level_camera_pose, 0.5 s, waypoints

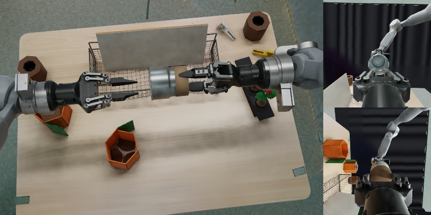R 46 809 344, -99 0 -10, 0 -100 0, 67. L -65 813 331, 99 0 11, 11 0 -99, 26. Camera 1077, 0 94 33, 100 0 0
R512702336401500490500400500067 L484703333599500511511500401026

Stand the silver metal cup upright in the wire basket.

R512702336401500490500400500055 L494702335599500511511500401026
